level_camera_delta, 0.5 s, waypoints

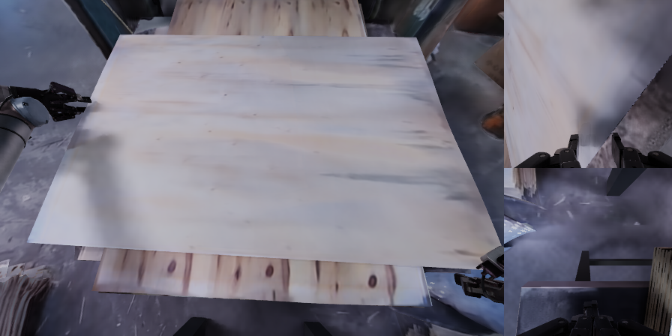R 508 572 -58, 0 99 17, -100 0 5, 0. L -591 565 484, 63 65 43, -53 76 -37, 39. Camera 665, -1 92 39, 100 1 0

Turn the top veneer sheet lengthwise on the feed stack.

R501502504500500500499 L511503500500500500501
